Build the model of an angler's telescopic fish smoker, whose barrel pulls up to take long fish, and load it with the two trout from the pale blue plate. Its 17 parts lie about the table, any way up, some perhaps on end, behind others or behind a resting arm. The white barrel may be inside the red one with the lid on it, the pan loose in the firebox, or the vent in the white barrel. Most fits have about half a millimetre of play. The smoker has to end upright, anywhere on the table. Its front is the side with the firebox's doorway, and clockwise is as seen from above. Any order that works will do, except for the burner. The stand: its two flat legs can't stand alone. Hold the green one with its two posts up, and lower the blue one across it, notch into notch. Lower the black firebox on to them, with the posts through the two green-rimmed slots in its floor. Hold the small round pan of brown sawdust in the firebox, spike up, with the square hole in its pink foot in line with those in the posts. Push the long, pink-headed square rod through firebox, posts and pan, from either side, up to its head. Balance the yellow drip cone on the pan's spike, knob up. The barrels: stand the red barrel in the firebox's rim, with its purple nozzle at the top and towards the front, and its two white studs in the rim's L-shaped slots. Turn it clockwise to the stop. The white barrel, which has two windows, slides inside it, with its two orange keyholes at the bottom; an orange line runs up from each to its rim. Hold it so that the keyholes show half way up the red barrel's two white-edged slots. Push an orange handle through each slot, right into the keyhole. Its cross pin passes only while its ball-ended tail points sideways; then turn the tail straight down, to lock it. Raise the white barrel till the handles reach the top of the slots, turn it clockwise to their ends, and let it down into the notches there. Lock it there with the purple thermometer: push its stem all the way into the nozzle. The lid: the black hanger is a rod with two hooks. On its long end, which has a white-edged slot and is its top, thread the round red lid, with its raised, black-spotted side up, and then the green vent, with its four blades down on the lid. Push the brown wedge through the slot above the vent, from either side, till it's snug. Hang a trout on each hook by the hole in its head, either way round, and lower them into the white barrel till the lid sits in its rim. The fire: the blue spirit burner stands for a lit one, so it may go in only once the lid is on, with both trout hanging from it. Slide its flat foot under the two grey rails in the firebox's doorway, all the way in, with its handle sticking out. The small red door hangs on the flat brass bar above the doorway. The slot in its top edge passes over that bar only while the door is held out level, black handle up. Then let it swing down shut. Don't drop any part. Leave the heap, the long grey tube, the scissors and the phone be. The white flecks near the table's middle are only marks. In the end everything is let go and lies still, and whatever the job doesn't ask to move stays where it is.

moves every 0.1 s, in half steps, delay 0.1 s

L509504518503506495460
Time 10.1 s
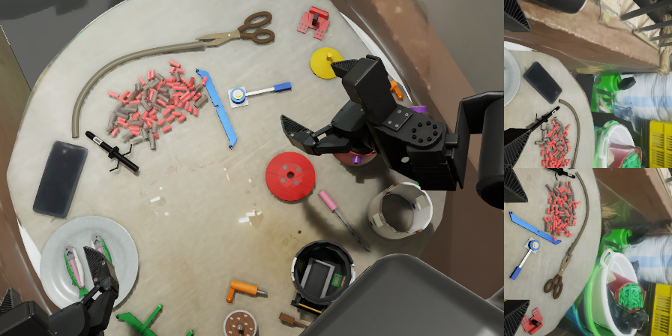C578 R520694324442560556569499573108e619676249 L429690258458555572587501549108e483682149

L518506536504512491460
R500500500500500500460 L528508552503522490460
R500500500500500500460e522484518 L538508559501530489460e417492514
R500500500500500500460e525482521 L522504536501520494460e429486498
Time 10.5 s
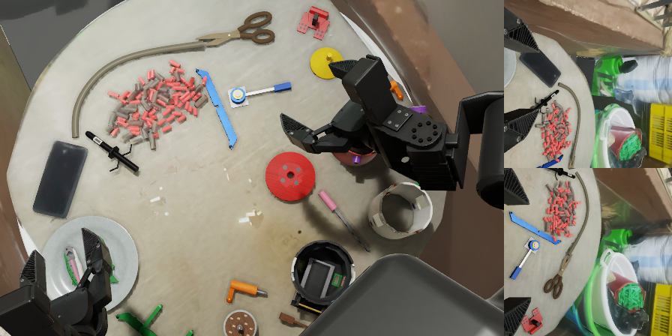C578 R519693324442559556569499572089e620676249 L436691268475556579593492535061e477682152

R503504499499500497460 L515502519493520501469
R501502498500500500467 L536504522488530501483
R499500502500500500477e513490509 L537498525487532504494e408478532
R501504498500500500488e514488512 L537502516483532507500e405472538
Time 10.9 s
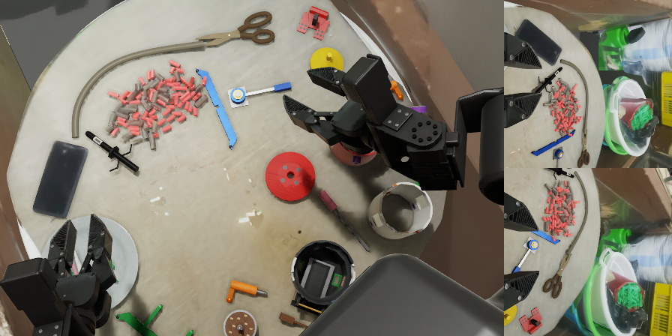C578 R519694324442559556569499572042e623673252 L444693272491563577599495515031e459679157

L531508509479532510500
R500502496 L532508507479530510500
R501500498 L532508507479528512500e397440540
Re509492513 L529514501476526513500e397430545
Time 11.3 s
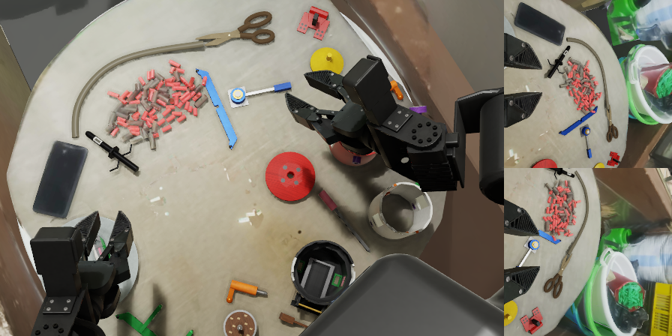C578 R520694324442559556569499572040e625672253 L452695273502575567600503494031e442671166

Re511490514 L530520499474526512500
L531524500474526512500
L530530499471524513500e437436572
L529534496470522514500e445432575
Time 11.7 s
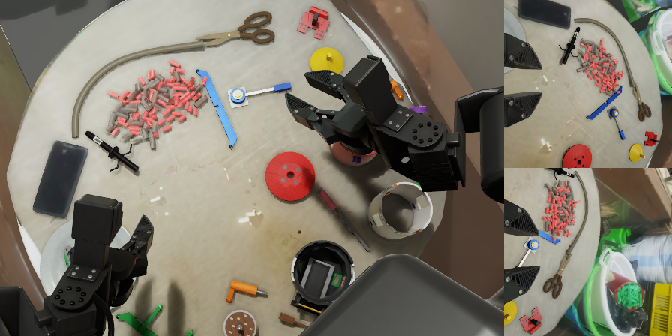C578 R520694324442559556569499572040e626671254 L459701272507587550597507475031e429660179

L527540496469522513500
Re508492515 L528546494470520512500
Re510490516 L526552493468518511500
L524558487465518512500e492450588
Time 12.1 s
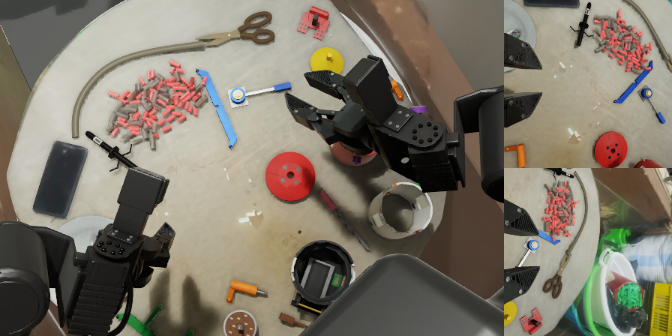C578 R520694324442559556569499572040e627670255 L466711270506596528592506461031e424650196

L517564484467516513500e496454583
L512566481467512513500
L506544487479506507500
Re506492514 L500544482481506506500
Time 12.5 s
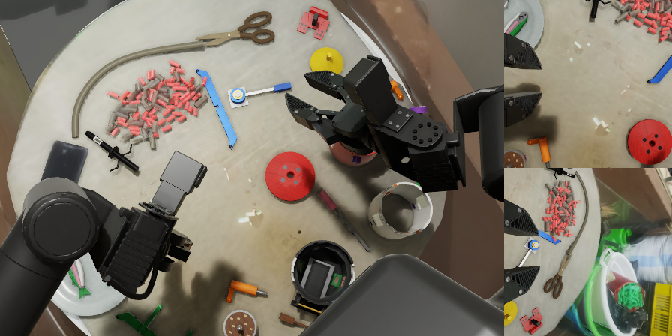C578 R520694324442559556569499572040e628669256 L468722267501600508588503453031e426645209

Re510490516 L497556470476508508500e513480547
L502550470477508506500e511474546
L486538466481506511500
L481542453479506512500
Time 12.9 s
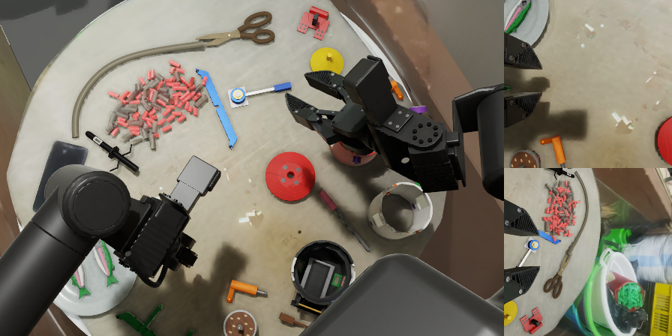C578 R520694324442559556569499572040e629668257 L467732260496600493586500449031e428643216

L483544449477508511500
L480530450481508511500e506478528
Re506492514 L479520447484508510500e498466521
Re508490515 L473512455487508512500
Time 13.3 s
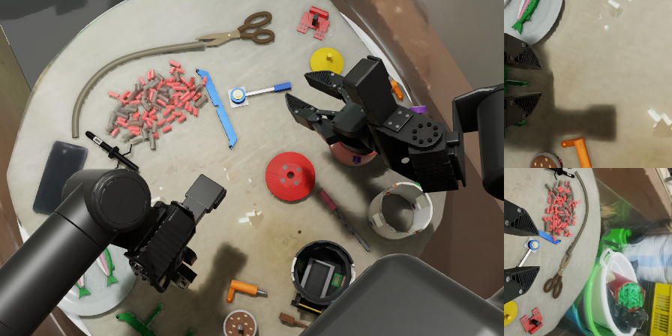C578 R520694324442559556569499572040e629668257 L464737249488597480583499444031e430641220

L480510463488506510500
L487508471492506507500
L488506479495504506500e499472515
L490502479496504504500e498464517
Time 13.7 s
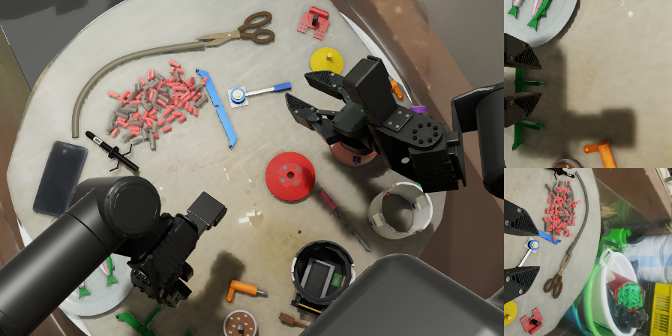C578 R520694324442559556569499572040e631666259 L462739243483595475581499442031e430638222

Re504492513 L487498487497504505500
Re506490514 L491500487
L495500488497502501500
L495500488496504503500e503468517
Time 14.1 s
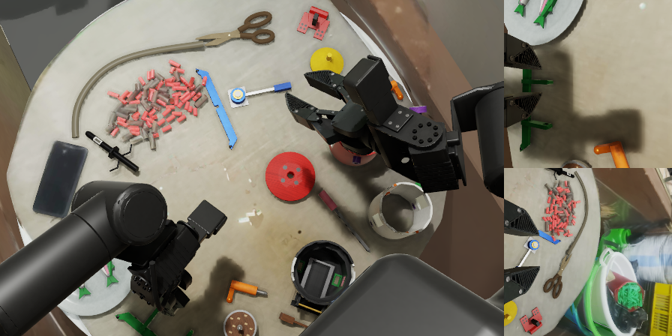C578 R520694324442559556569499572040e631665259 L460739241481595473580499441031e429633224

L493500487e504462522
L488498492
L494500495
Re504494511
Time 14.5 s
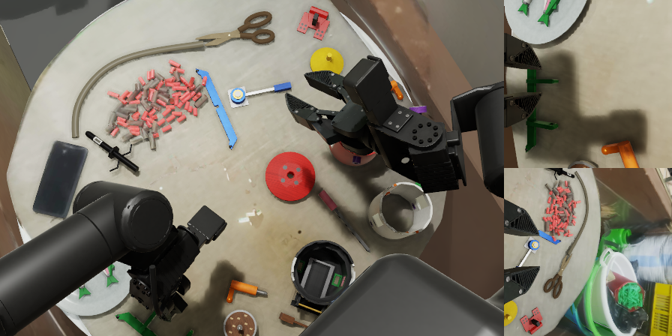C578 R520694324442559556569499572040e631665260 L459739239480594473580500439031e430630225

Re504494511
hold
R500500500500500500500
hold
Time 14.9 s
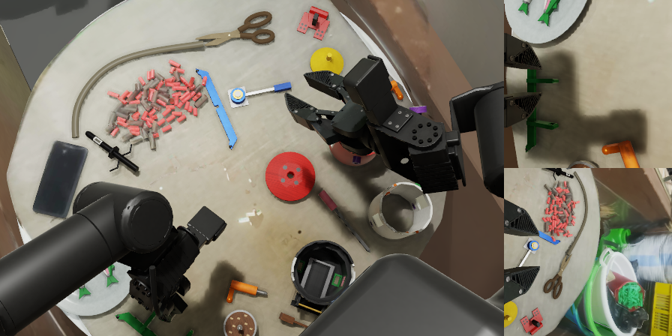C578 R520694323442559556569500572040e631666260 L459739239480594473580500439031e430630225

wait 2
R495504502497502501500e495504502
R482514504493504505500e484514510
R464530509485508508500e470524521
R446548509477510511500e453534535
R428558509470512510500e438540547
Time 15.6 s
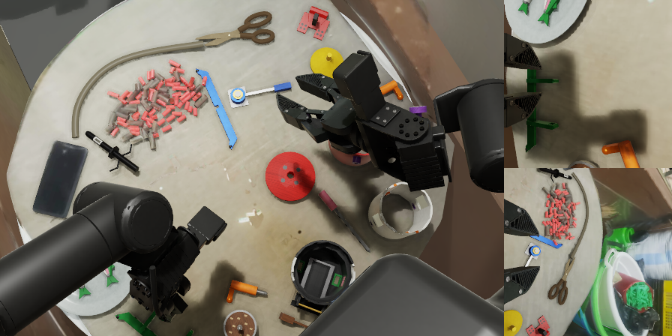C578 R512702325443564551574513566040e623670266 L459739239480594473580500439031e430630225

R419570502466512505500e425540556
R410576497466512501500e414534564
R411582491467512495500e409524571
R417584487469510487500e404514575
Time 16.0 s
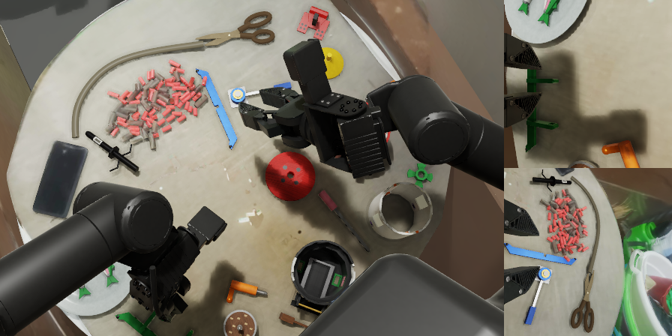C578 R498717324447575541580526554040e610675276 L459739239480594473580500439031e430630225

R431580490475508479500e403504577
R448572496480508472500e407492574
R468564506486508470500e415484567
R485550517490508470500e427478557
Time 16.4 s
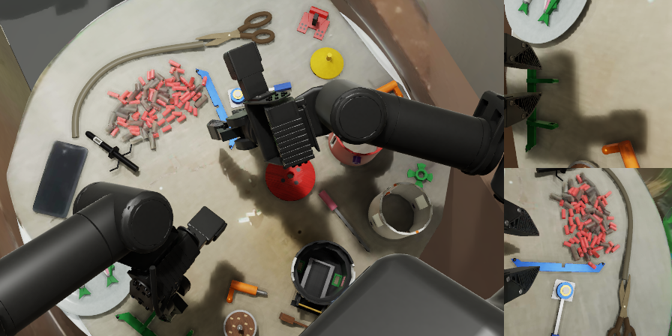C578 R489734322466589530588519544040e593675289 L459739239480594473580500439031e430630225

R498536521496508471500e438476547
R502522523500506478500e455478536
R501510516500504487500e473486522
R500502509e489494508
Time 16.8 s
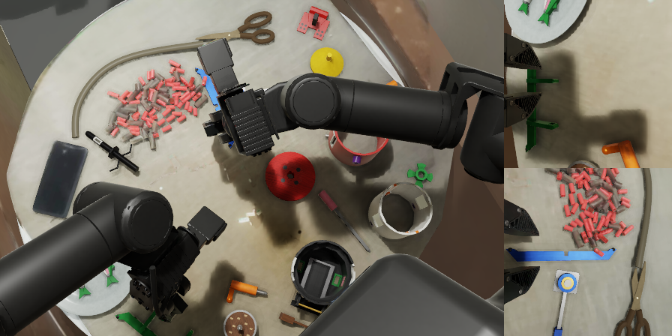C578 R490740326483594529592505539040e583672297 L459739239480594473580500439031e430630225

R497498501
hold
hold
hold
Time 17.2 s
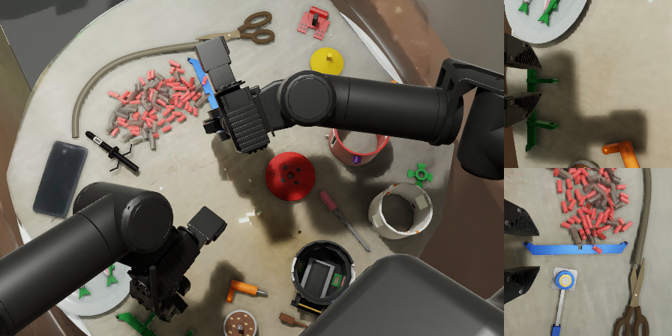C578 R489740327482593531592505539040e582672297 L459740239480594473579500439031e430632225

R489510508509500504500 L496518496
R483520516516500508500 L492534489
R486530511516500508500 L495542484
R490528511515500505500 L496536487497500501500e508508506
R491526509512500504500 L496530489e510498512
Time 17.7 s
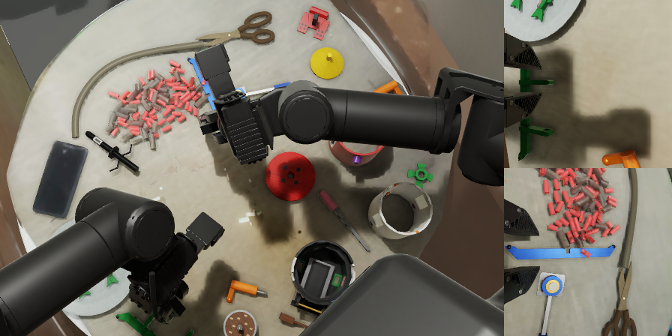C578 R486744330477588542592505540040e582673295 L458747237479594473579500439031e430634225

R494516504505500503500 L494516495
R498514504 L493510496
R496514507 L496508498
R496514507502500501500 L497508496
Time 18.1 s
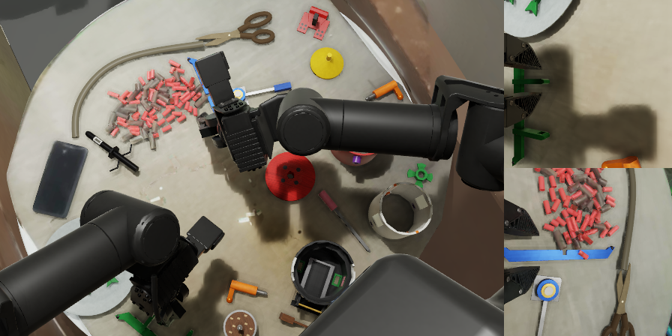C578 R485748331477587543592505540040e582674294 L457749237479594473579500438031e431634226

R494510508 L500508496e502492505
R497510505 L498508495e503492508
R496508507 L496502498
R496508507
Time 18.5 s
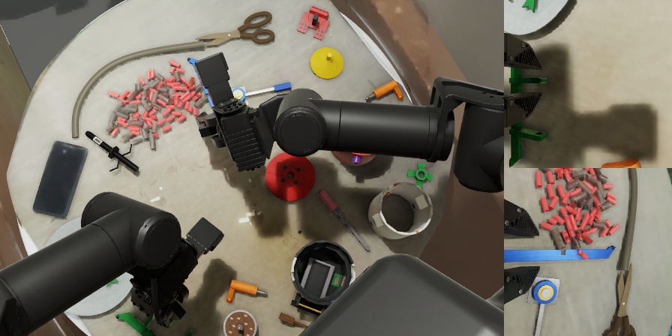C578 R484750332476587543592505540040e581674294 L457750236479594473579500439031e431633227

R497506505503500499460 L500500500500500500469
R498502504503500499460 L500500500500498500468
R497500501500500500470 L500500500500498500478
R499498502500500500485 L500502500500500500493
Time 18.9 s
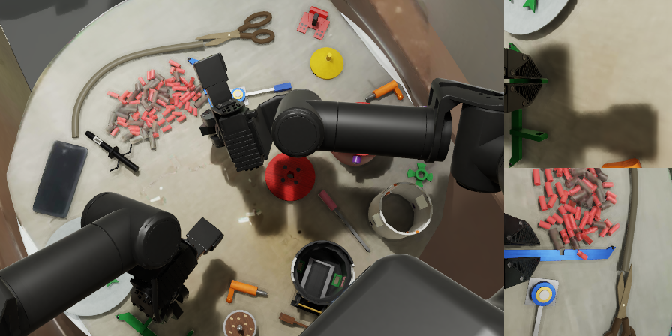C578 R484750332477587544592505540016e580674294 L457750236479594473579500439007e431633227

R499498502500500500485 L498502499500500500493
R499498502500500500485 L497500501500500500493
hold
hold
hold
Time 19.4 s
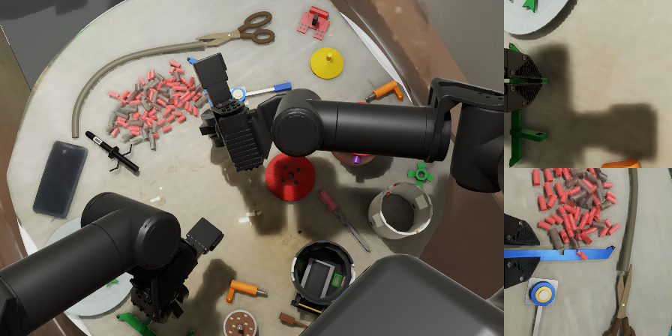C578 R484750332477587544592504540016e580674294 L457750236479594473579500439007e431632226

hold
R499484502 L498486499
R499470502 L498472499
R501448503504500504490 L500452504504500497493
R505434503509500504490 L499440511506498496493
R513434496518502509490 L499442524517494493493
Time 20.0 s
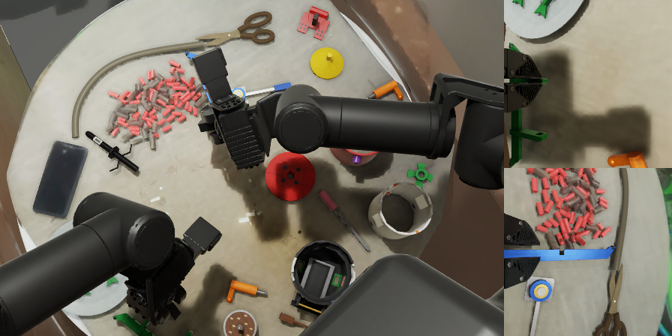C578 R485739333475584548592505539016e584674294 L457741237481595476580501440007e426627221

R518440491527502513490 L499452538528494489493
R529448483531502513490 L499458542534492486493
R530450481533502514490 L501458543535490484493
R530450479533502514490 L501458543535490484493
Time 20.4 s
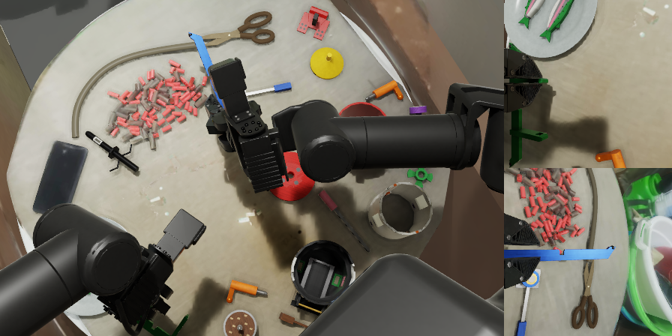C578 R488727332469569565592506538016e592674291 L456733245490599495583506445007e419622210

R531452478534502513490 L503458544534490486493
R531452478534502513490 L501458543534490486493
R530452477532502512490 L501458543535490484493
R531452478533504510490e530512459 L502458541535490484493
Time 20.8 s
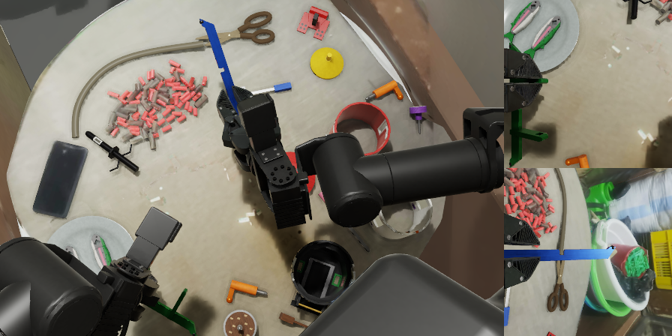C578 R495713329465542583593504537016e600676285 L455724255500597523588511454007e414620189

R531450478533506510490e526516453 L502458541535490484493
R532452476532508512490 L502458541533490483493
R530448477533506510490 L501460538532490485493
R530450477534506508490 L500460540534490486493
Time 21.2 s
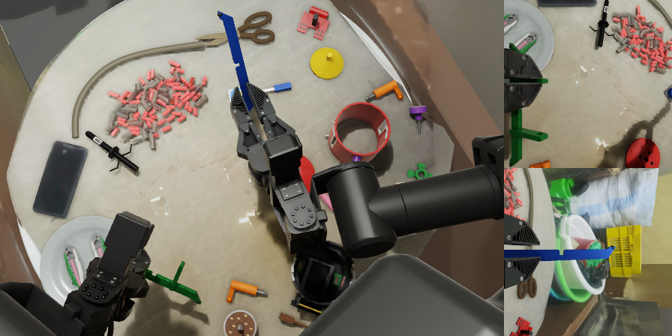C578 R501701326467516593594502533016e604678278 L454716265507588547592512464007e414620173

R529448479534508508490e514516449 L501462538533490483493
R529450479535508506490e512518441 L502462537533490483493
R533454479533510505490 L500462536532490485493
R530450481535510502490 L503464535532490485493
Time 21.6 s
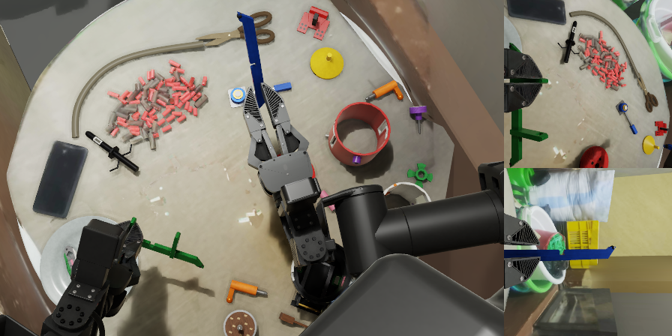C578 R507689322473489596596499527016e605680271 L453706274512572569596510473007e416622162

R523446480535510502490e501510467 L502466537532490485493
R516444481536508500490e503510463 L500468536531490482493
R519450485535508497490 L497468537533490483493
R508450493536504491490 L496468536532490485493
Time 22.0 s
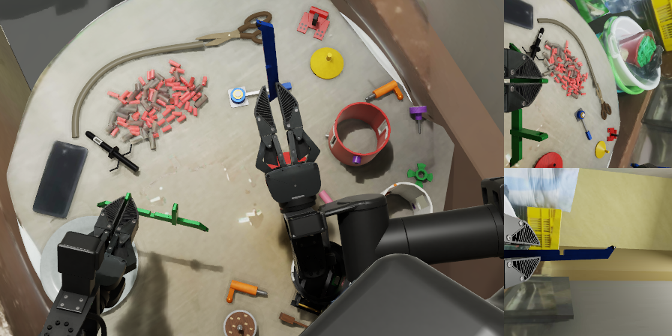C578 R510678319478467592598493521016e606681267 L453699282514553584598506480007e417625158

R497450496536500487490e508498493 L496470534530490484493
R485454504535494484490e511498492 L499476529524492487493e504530504
R482468509531492482490 L499486520518494491493e504528506
R472474515530488481490 L499492511510496494493
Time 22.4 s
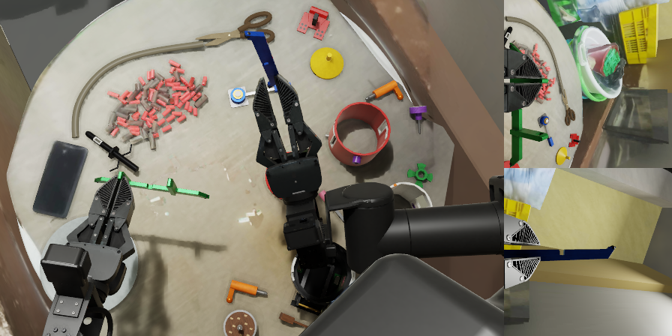C578 R507669319470448580595478521016e607680269 L452693288512536593599501487007e418629158

R464476518530484481490e509486531 L500498504
R462480519530480481490e506486532
R462488521528480480490
R460488522528480480490
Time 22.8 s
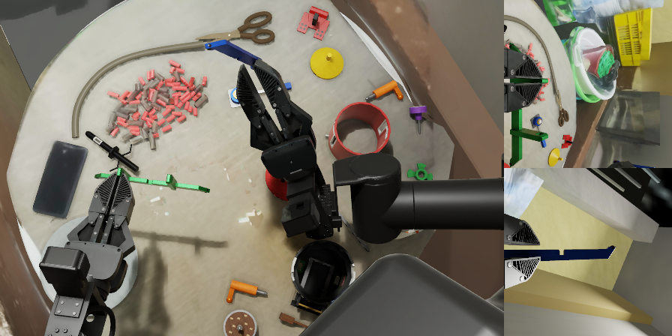C578 R499666322452440564587460527016e608677276 L452693288512535593599500487007e418630158

R458488521530478481490
R459492520529478483490
R459496520527478482490
R455498518527476482490
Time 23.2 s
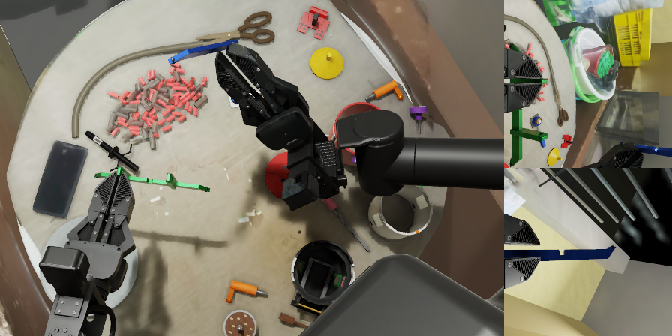C578 R490665326435437543576444532016e606672286 L452693288512535593599500487007e418630158

R459500520529478483490
R460502518529478483490
R461502516527478482490
R462504513528478480490
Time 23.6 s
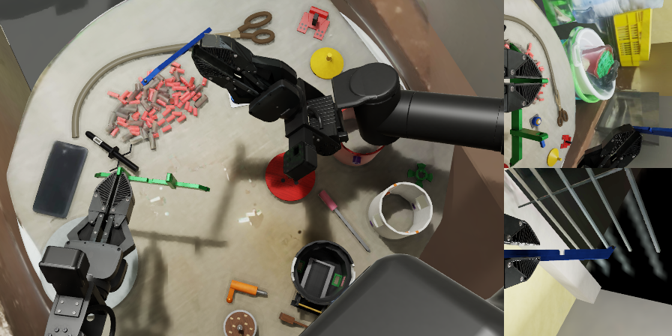C578 R481666328422440518563429531016e601667296 L452693288512534593599500487007e418630158

R465508512528478480490
R466510510528480480490
R466512510528480480490
R468514502525480481490
